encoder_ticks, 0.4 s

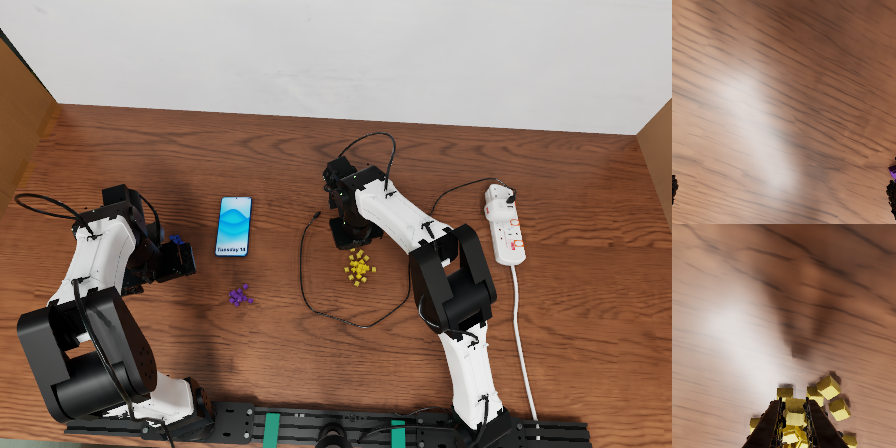R joints 31 129 103 -62 -1 12, 374 -22 37, 0 1 -100, 33 -95 -1, 8. L joints 23 93 62 -60 1 0, 250 355 87, -1 -1 -100, 39 -92 0, 95. Camera -13 16 884, 46 0 -89, 5 -100 2
2402,3520,3219,1341,2040,2184,8,2307,3105,2750,1369,2060,2051,95

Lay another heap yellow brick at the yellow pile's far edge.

2406,3521,3216,1345,2038,2193,0,2307,3105,2750,1369,2060,2051,95
